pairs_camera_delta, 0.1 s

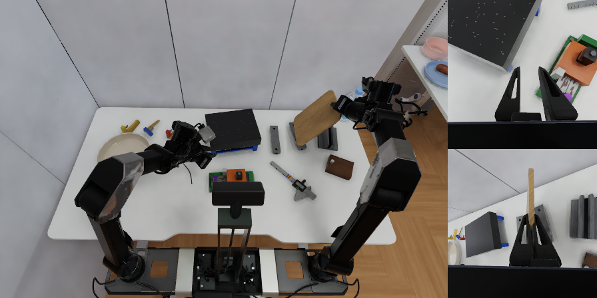R 383 -152 848, -26 -35 90, 84 38 39, 6. L -43 11 880, 61 -2 79, 57 70 -42, 26. Camera 853, 1 -55 -83

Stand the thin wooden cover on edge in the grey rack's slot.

R: position x=+20 y=-6 z=-13 rotation rx=+0.5 ry=+8.5 rz=-3.4 grip=-6 | L: position x=+3 y=+13 z=-1 rotation rx=-1.0 ry=+3.1 rz=+6.3 grip=-1
